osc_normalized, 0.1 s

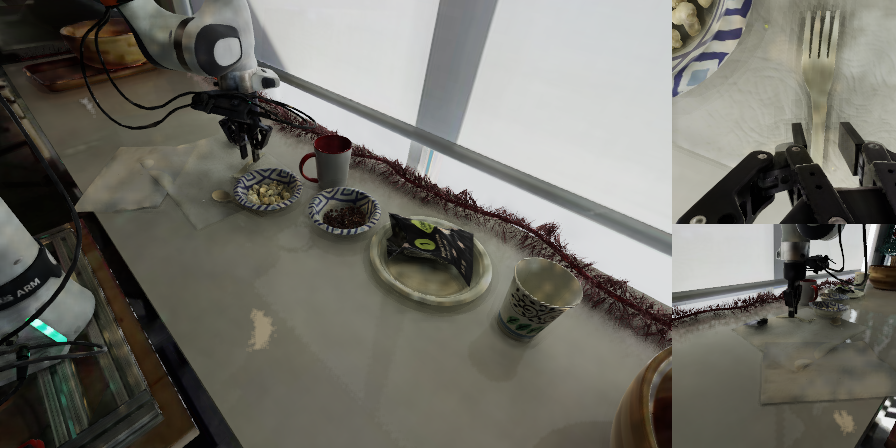R 494 157 31, 0 0 -100, -45 89 0, 30. Camera 140 -544 480, 51 54 -67, 74 -67 2

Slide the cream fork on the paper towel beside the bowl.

[0.001, 0.002, -0.017, 0.000, 0.000, 0.000, 0.31]
